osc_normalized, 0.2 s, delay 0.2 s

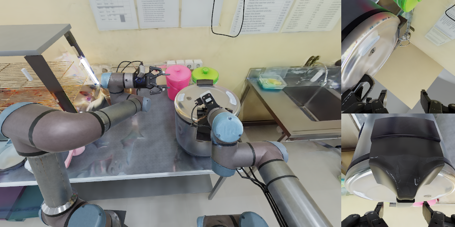R 429 -177 418, 83 -7 -56, 5 100 -6, 70. L 568 29 473, 13 -99 -7, 61 2 79, 60. Camera -85 -9 916, 69 3 -72, 4 -100 0

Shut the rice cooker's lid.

[-0.027, 0.001, 0.018, 0.000, 0.000, 0.000, -0.60, 0.000, 0.000, 0.000, 0.000, 0.000, 0.000, -0.36]
